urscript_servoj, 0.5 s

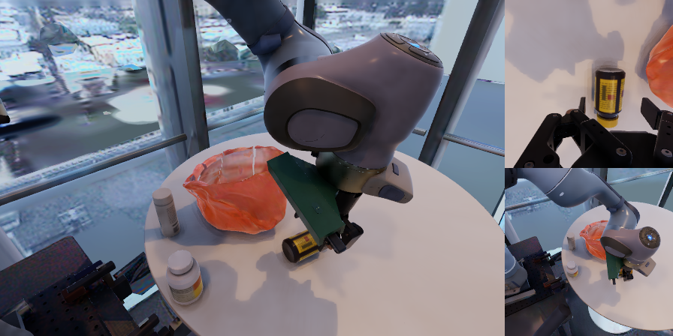R joints -17 19 -15 -121 25 131 -29, 496 -251 92, 7 27 -96, 33 90 28, 75. Camera 163 -406 454, 63 57 -53, 67 -74 -2
servoj([-0.3002, 0.3291, -0.2645, -2.1039, 0.4383, 2.2911, -0.5036])
rq_move(40)

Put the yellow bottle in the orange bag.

servoj([-0.3148, 0.3681, -0.2459, -2.0645, 0.4842, 2.2979, -0.5186])
